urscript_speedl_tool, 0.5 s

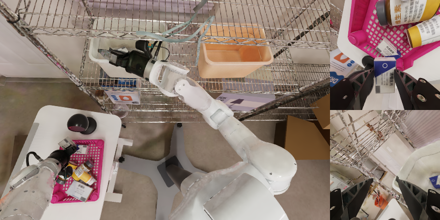R -162 447 340, -91 4 42, 32 73 60, 64. L -403 773 28, -10 89 44, -79 20 -58, 43. Camera 876, 8 95 29, 100 -8 0

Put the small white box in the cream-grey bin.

speedl(in_tool([-0.240, -0.025, -0.063, 0.58, -0.18, -0.11]), a=5) # right
rq_move(84) # right
speedl(in_tool([0.024, -0.036, -0.035, 0.53, -0.67, 0.11]), a=5) # left
rq_move(255) # left
